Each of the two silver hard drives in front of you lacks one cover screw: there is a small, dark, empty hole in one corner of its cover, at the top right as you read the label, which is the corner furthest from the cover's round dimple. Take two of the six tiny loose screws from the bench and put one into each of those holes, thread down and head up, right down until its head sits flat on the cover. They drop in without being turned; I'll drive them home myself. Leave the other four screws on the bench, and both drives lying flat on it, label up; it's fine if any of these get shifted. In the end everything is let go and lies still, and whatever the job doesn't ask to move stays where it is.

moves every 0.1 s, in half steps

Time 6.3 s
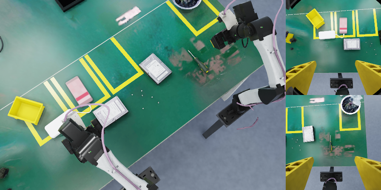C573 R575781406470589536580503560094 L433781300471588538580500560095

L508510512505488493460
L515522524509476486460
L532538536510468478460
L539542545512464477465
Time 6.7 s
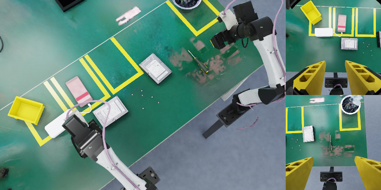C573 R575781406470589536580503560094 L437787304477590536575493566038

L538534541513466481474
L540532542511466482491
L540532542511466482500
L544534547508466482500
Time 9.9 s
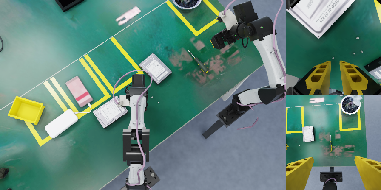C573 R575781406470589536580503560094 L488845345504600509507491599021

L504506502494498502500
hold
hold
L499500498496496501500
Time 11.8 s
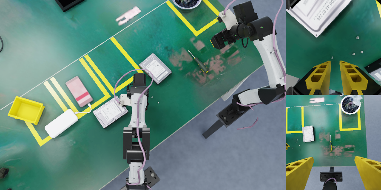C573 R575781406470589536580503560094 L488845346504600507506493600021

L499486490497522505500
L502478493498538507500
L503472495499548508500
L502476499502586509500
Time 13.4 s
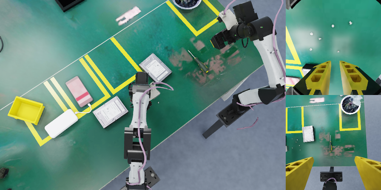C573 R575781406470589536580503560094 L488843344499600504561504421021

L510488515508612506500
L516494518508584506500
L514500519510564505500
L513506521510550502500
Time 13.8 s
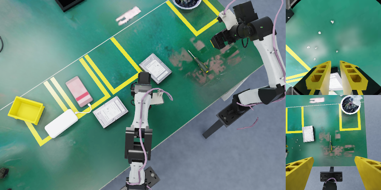C573 R575781406470589536580503560094 L490843345497600505524505403021

L510510515507534499500
L508516509504524499500
L508522501502518499500
L509526495499514498500
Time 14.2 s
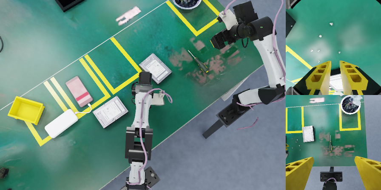C573 R575781406470589536580503560094 L490843346496600507513507401021

L508522493497510497500
L506518495499508496500
L506512498500506497500
L506512498500504497500
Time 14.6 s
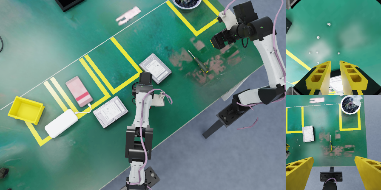C573 R575781406470589536580503560094 L490844346496600506511507401021

L506512498
L506510498
L506510498500504494500
L506510498500504494500
L506510498500504494500
L506510498
L506510498
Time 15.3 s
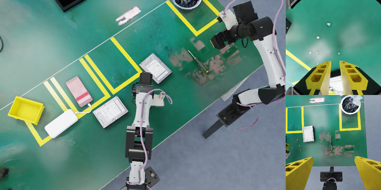C573 R575781406470589536580503560094 L490845346496600506510507401021

L506510498
L507508496
L507508496
L507508496
L506508498
L506508498
L507508496
L507508496
L507508496
L505508496
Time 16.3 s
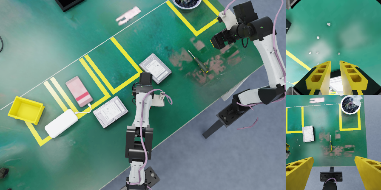C573 R575781406470589536580503560094 L490845346496600507510507401021

L506508495
L506506498
L507504499
L507502499
L507502499
L511506498499506496500
L514510498497512497500
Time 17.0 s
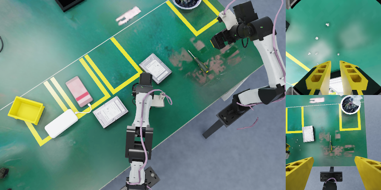C573 R575781406470589536580503560094 L490846346496600506509507401021

L517512498497514497500
L516516497497510497500
L511518498497508497500
L507516496497504497500
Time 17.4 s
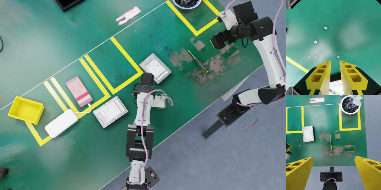C573 R575781406470589536580503560094 L492847346496600506505506400021

L506520495495502497500
L506522492495502497500
L505520493495502497500
L506516495495502497500
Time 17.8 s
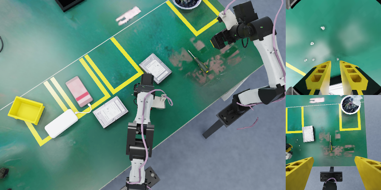C573 R575781406470589536580503560094 L492850345496600503504503400021

L506514495
L506512495
L506510495496502495500
L506512495
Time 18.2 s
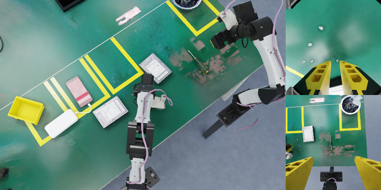C573 R575781406470589536580503560094 L492851345496600502504502400021

L506514495495502497500
L506514495495502497500
L506514495495502497500
L506512495
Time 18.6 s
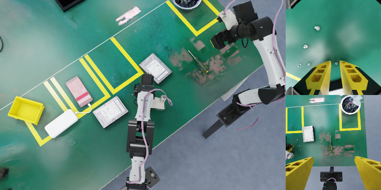C573 R575781406470589536580503560094 L492853344496600499504500400021

L507510496
L507510496497502497500
L500500500500500500500
hold
L500498500
L500496500
L502494499
L502492499
L502490499
L502490499
L508480501503504500500
L518468503507506499500
L517470504507506499500
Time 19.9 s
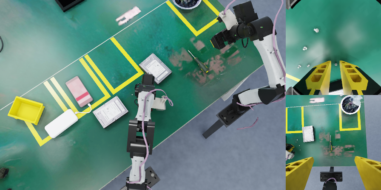C573 R575781406470589536580503560094 L493853344496600499503499400021

L512470505507504499500
L501476504504500499500
L497480503
L493486501502498499500
L492490499
L493492501500498500500
L493492501
L494492500
L494492500
L494492500
L494492500
L494492500
L494492500
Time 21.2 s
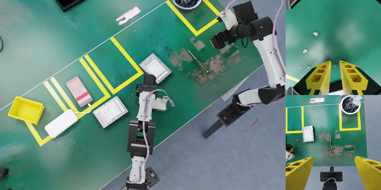C573 R575781406470589536580503560094 L493853344496600499502499400021

L496492501
L497492503
L500492503
L501492504
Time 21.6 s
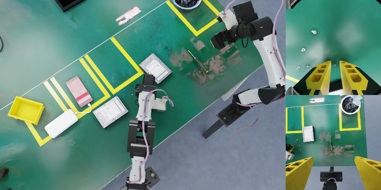C573 R575781406470589536580503560094 L493853343495600498503498400021

L501492504
L500492506
L502492506
L502492506
L501492507
L501492507
L502492506
L502492506
L501492504
L501492504
L501492504
L501492504
L501492504
L501494504
L501494504503500500480
L501494504503500500480
L501494504503500500494
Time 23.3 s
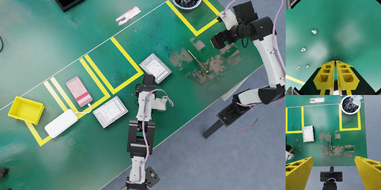C573 R575781406470589536580503560094 L493853343495600498503498400004

L501494504
L501494504
L501494504
L501494504
L501494504
L501494504
L501496502
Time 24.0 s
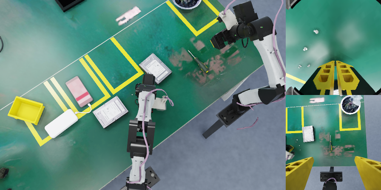C573 R575781406470589536580503560094 L493853344495600499503499400004

hold
hold
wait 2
L501488502504500499497
L501476504507500499497
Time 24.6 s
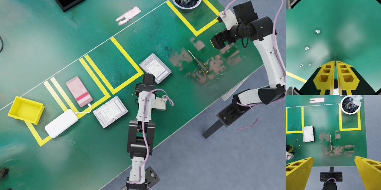C573 R575781406470589536580503560094 L493851344495600500503500400004

L501458510513500497497
L502448511516500497497
L499460514518490500497
L498476515520478501497
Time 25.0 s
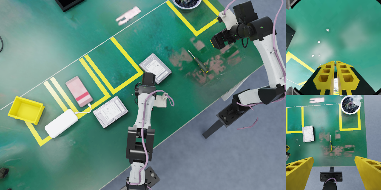C573 R575781406470589536580503560094 L493843346496599510504510401004

L495488512524466500497
L491496508527458500497
L489494502528454499497
L490488506533452498497
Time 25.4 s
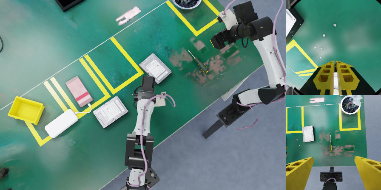C573 R575781406470589536580503560094 L491840346492598520522521405004

L490486506537452497497
L490488506537452494497
L490490506539452493497
L488488508537452491497
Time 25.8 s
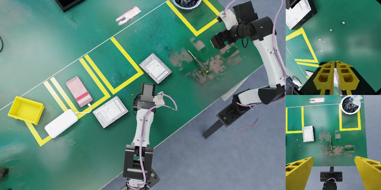C573 R575781406470589536580503560094 L489837343489594533542535416004

L488490508539452490497
L485488507540452489497
L485488507541454486497
L485488507542454485497
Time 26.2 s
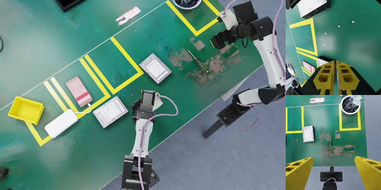C573 R575781406470589536580503560094 L487835341484588544560544433004

L485488507544456483497
L485488507544456483497
L484486509544456480497
L485486510545458479497
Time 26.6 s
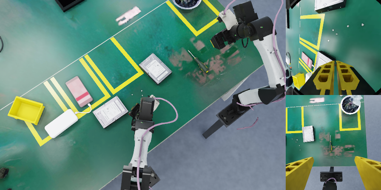C573 R575781406470589536580503560094 L485834338480581555574549455004

L484486509547458478497
L482486507547458478497
L482486507547458475497
L482484510549460474497
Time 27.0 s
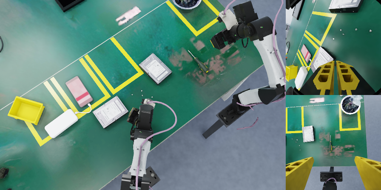C573 R575781406470589536580503560094 L482833336477573565586547478004

L484484509549462474497
L482484507550462472497
L481482509552462471497
L481482509552462471497
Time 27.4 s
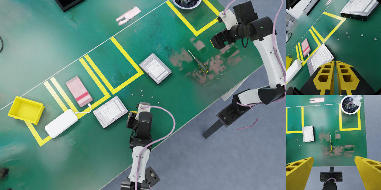C573 R575781406470589536580503560094 L480834334473563573592538501004

L482480510553464470497
L484480509555464468497
L484478509556466467497
L485476507558468466497
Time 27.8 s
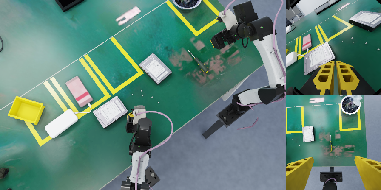C573 R575781406470589536580503560094 L478834333469553579595524522004

L485478507558470466497
L487482503555472466497
L490490504541478475497
L494494502528484484497
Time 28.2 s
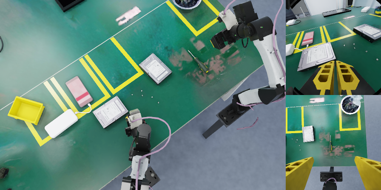C573 R575781406470589536580503560094 L476835332466543584593506535004

L495494504521490490497
L497500500513492494497
L496510495507494496497
L496516493505494496497
